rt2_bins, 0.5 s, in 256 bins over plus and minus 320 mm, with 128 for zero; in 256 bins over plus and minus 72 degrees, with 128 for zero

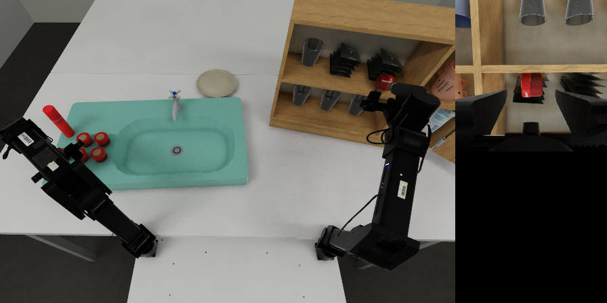R 370 -440 289, 94 -21 -26, 22 97 1, 69. L 212 549 92, 14 0 -99, -74 66 -11, 48. Camera -193 29 837, 54 1 -84, 1 -100 0

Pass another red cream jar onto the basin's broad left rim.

0 136 126 127 128 128 128 52 128 128 128 129 128 128 78
